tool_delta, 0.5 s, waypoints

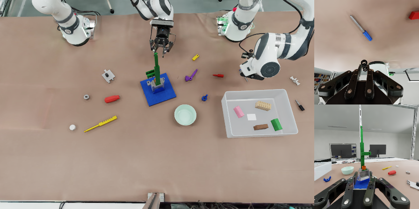R -23 888 628, -16 -1 -99, -99 -1 16, 40. L 505 923 640, 20 69 69, -97 2 26, 19. Camera 1022, -3 94 35, 100 4 0

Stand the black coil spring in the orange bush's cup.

R503507496497502500500 L515663412545530460481
